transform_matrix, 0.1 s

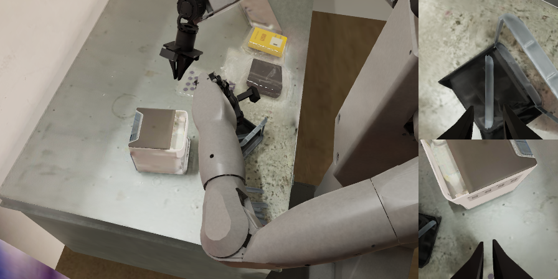R 609 -168 235, 14 48 -86, 97 -26 0, 9. L 408 -131 116, -40 -18 -90, -43 91 1, 29. Camera 352 528 1058, 12 -51 -85, -98 -22 0
right matrix: 0.223 0.965 0.135 0.609 0.835 -0.261 0.485 -0.168 0.503 0.004 -0.864 0.235; gripper: 0.009
left matrix: -0.812 -0.425 -0.400 0.408 -0.386 0.905 -0.178 -0.131 0.437 0.010 -0.899 0.116; gripper: 0.029

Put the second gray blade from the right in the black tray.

right gripper: 0.010
left matrix: -0.815 -0.429 -0.389 0.413 -0.388 0.903 -0.185 -0.116 0.430 0.000 -0.903 0.163; gripper: 0.030
